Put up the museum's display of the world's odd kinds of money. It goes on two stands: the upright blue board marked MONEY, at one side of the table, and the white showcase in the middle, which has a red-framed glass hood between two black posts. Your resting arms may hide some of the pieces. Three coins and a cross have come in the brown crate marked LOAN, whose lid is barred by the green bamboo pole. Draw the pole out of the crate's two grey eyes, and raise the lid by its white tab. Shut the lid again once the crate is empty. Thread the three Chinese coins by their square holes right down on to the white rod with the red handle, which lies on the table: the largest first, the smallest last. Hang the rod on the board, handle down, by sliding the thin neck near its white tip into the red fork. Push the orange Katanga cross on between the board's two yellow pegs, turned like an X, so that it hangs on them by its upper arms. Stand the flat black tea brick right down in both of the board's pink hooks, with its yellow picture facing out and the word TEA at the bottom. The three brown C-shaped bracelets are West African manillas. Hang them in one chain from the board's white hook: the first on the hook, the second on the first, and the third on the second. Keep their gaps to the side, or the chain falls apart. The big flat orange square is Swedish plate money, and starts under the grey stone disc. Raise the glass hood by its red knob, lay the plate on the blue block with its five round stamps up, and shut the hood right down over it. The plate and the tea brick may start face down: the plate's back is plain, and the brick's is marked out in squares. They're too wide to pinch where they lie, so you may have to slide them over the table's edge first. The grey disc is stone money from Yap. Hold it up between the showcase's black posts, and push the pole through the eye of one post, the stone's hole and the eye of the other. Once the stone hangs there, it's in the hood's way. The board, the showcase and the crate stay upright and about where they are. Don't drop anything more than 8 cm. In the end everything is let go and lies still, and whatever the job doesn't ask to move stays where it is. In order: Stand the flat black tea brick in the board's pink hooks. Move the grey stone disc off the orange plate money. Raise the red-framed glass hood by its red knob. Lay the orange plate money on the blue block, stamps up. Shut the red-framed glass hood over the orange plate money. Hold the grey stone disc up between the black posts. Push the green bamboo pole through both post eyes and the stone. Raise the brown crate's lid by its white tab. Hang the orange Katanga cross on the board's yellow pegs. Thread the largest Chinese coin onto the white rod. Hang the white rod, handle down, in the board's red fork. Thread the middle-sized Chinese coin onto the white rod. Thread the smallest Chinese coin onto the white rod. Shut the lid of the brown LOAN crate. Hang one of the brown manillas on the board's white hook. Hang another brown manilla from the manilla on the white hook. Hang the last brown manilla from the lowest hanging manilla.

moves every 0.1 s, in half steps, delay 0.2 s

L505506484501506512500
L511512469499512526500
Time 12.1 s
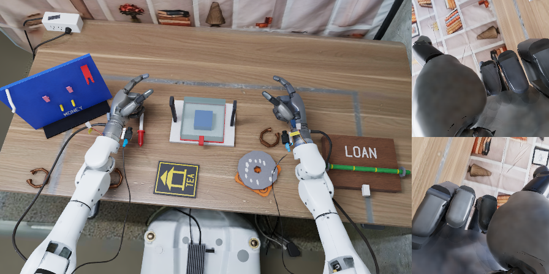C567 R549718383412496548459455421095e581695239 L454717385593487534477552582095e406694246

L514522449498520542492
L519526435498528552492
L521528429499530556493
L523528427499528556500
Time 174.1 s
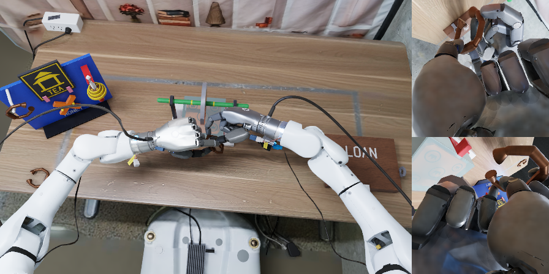C567 R502712340432567469536493407006e600675251 L503708329566572520563432536010e395681259

L500500500500500500493
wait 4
R500500500500500500526
R500500500500500500526
R500500500500500500514
hold
R510490506
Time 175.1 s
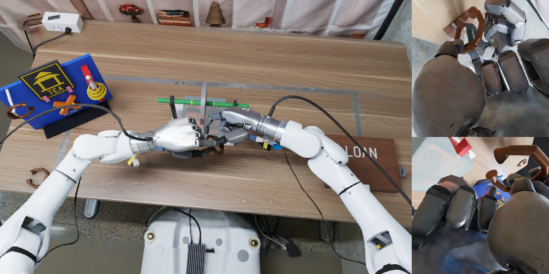C567 R502712340432567469536493407025e600675251 L504707329566572520563432536010e395681259

R522478509
R541462518
R553452528
R571466523 L474486507508494508493
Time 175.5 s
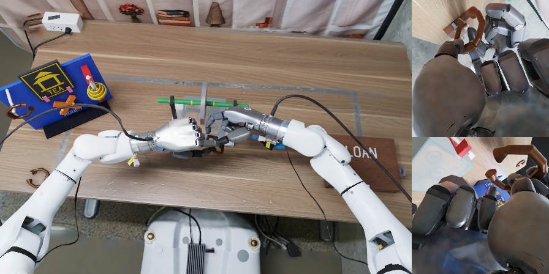C567 R505709340432566468537492407025e602673251 L504707329566572520563432536010e394680258

R583484512 L451472514517490513493
R588498506 L417450518525484521493
R588502504 L395442517531480529493
R588502504 L381444516534482534493
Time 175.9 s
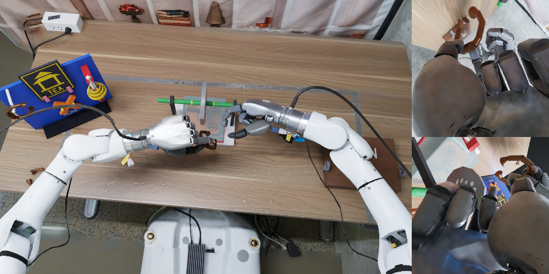C567 R520704342432566468537493407025e605670251 L494703333557575532567434535010e387675254

R588500504 L380452510530484537493
R574500505 L378466512526484537493
R558500505 L376476514524486539493
R532498507 L373494514520488541493e474440447
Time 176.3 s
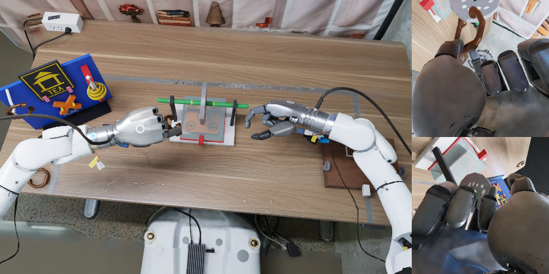C567 R535705341432566468537493407025e607667249 L470692337532576556578445531010e374659242

R514496507 L373504514518490541493e490482452
R504494506 L372510512514488535493
R502496506 L372512510514486533493
R502496506 L372518504511484530493e504538450
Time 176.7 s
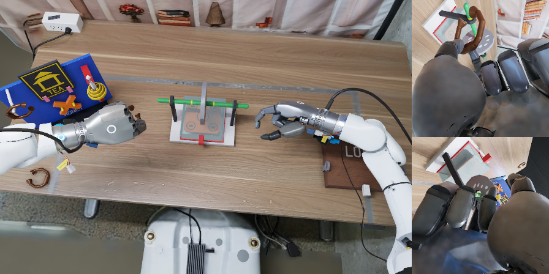C567 R539705341432567468536493407025e607667249 L444691342505573568589465530010e369650233

R502496504 L376522498511482528493e508544448
R502496502 L380522496511480526493
L381524489511480524493
L379532486511478524493
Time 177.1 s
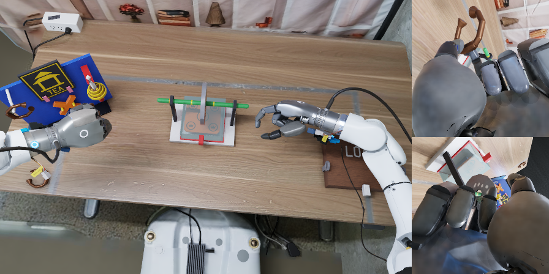C567 R539705342432567469536493407025e607667249 L417695343480564574590483540010e370656222

L381536483511476524493
L383540481511474522493
L383540479511474522493
L405536480509478518493
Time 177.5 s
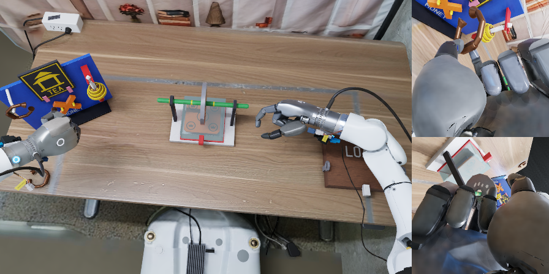C567 R539705342432567469536493407025e607667249 L391701342456551574584494554010e372660211

L429530481507482514493
L465518490502492506493
L494510494
hold
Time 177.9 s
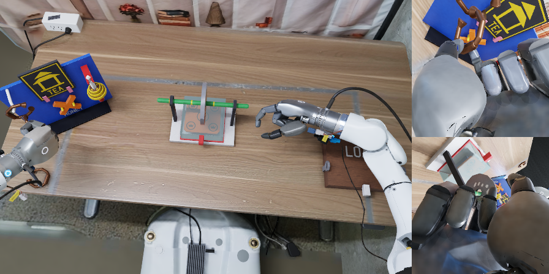C567 R539704342432567469536493407025e607667249 L375707339442542570577500564010e374663203

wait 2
L498502508500506498493
L495502514500512496493
L483502521500508498493
L479500523
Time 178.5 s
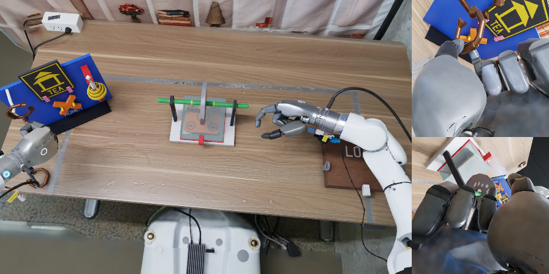C567 R539704342432567469536493407025e607667249 L375707340447543573580498560010e374663204

L481500525
L481498525
L485500519
L491502514
